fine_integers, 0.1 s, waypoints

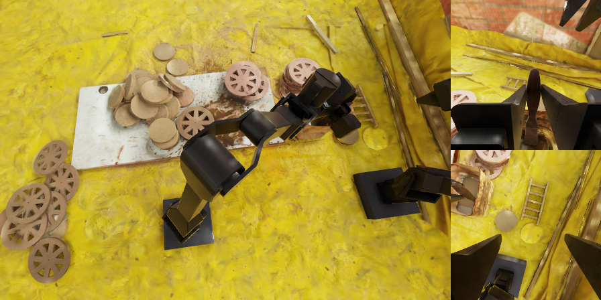R 212 -351 210, 28 8 -96, 25 -97 0, 86. L 261 -181 141, 23 -93 -29, -96 -26 6, 17. Camera 14 189 609, 30 -3 -95, -13 -99 -1
21210,-35080,21045,-30426,-3885,-4547,8600,26128,-18137,14066,16524,-12150,11649,1706

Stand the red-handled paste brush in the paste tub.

21189,-35129,20996,-30465,-3772,-4537,8578,26156,-18140,13965,16570,-12155,11643,3884
